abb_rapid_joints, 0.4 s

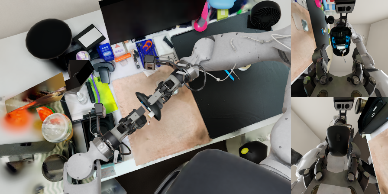R joints -18 -21 -17 -88 77 -41 56, 348 -174 217, 14 99 0, 0 0 -100, 60. L joints 46 -74 -29 -71 -39 -13 -53, 353 -135 216, -14 -99 -1, 0 -1 100, 75. Camera 225 5 1162, 15 -19 -97, -78 -63 0
T_ROB_R: MoveAbsJ [-18.2,-20.9,-17.2,-88.4,77.1,-41.1,56.1], vmax, fine, tool0;
T_ROB_R: g_MoveTo 59.9;
T_ROB_L: MoveAbsJ [45.6,-73.9,-29.4,-70.8,-38.9,-12.6,-53.2], vmax, fine, tool0;
T_ROB_L: g_MoveTo 75.1;

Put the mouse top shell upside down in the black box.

T_ROB_R: g_MoveTo 20.0;
T_ROB_L: MoveAbsJ [45.5,-75.7,-29.3,-70.2,-38.0,-12.1,-52.2], vmax, fine, tool0;
T_ROB_L: g_MoveTo 75.0;
